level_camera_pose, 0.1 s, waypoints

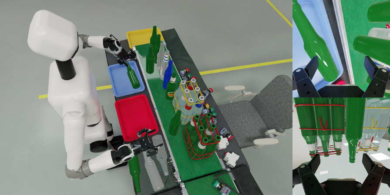R 75 985 384, 91 0 41, -41 0 91, 88. L -104 1067 1008, 57 82 2, 82 -57 2, 88. Camera 1215, 0 84 55, 100 0 0
R519746346591500541459500591088 L474767502557582502582443502088

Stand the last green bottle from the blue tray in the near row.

L471769496547587490587455518088
